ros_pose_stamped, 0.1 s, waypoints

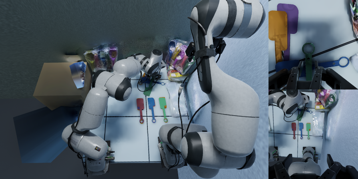R 271 -321 614, 0 0 -100, 0 -100 0, 90. L 549 -192 18, 0 1 -100, -43 -90 -1, 36. Camera -171 4 1183, 48 -2 -88, -7 -100 -1
right_pose: {position: {x: 0.2708, y: -0.3206, z: 0.6141}, orientation: {x: -1.000, y: -0.002, z: 0.002, w: 0.002}}
right_gripper: {position: 0.0896}
left_pose: {position: {x: 0.5492, y: -0.1918, z: 0.0184}, orientation: {x: -0.976, y: 0.219, z: 0.001, w: 0.003}}
left_gripper: {position: 0.0356}

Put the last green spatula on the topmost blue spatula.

right_pose: {position: {x: 0.2707, y: -0.3206, z: 0.6141}, orientation: {x: -1.000, y: -0.002, z: 0.001, w: -0.001}}
left_pose: {position: {x: 0.5479, y: -0.1904, z: 0.0187}, orientation: {x: -0.976, y: 0.220, z: 0.002, w: 0.003}}
left_gripper: {position: 0.0000}
